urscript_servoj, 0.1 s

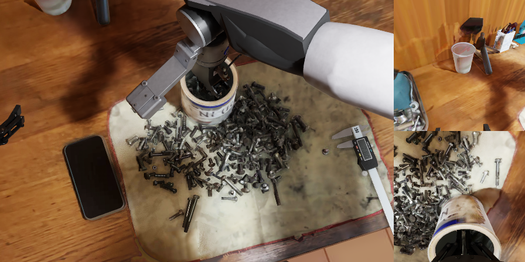R joints 101 6 -126 -64 36 16 64, 482 -23 91, 0 -1 -100, 86 51 0, 5. L joints 8 19 -21 -116 1 54 -42, 466 331 127, 79 -21 -58, -25 -97 1, 70. Camera 115 37 1056, 29 -3 -96, -12 -99 0
servoj([1.7592, 0.1109, -2.1967, -1.1235, 0.6205, 0.2753, 1.1174]) # right
rq_move(238) # right
servoj([0.1348, 0.3290, -0.3740, -2.0296, 0.0224, 0.9371, -0.7301]) # left
rq_move(0) # left

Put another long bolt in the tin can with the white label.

servoj([1.7472, 0.1137, -2.1998, -1.1194, 0.6159, 0.2644, 1.1055]) # right
rq_move(255) # right
